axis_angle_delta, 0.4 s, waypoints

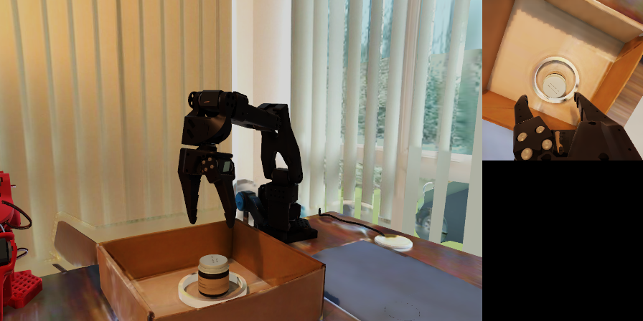R 118 -226 107, 8 -17 -98, -88 -47 1, 52. Camera 587 -427 265, -87 47 -16, 48 88 1

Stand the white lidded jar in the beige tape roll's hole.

done
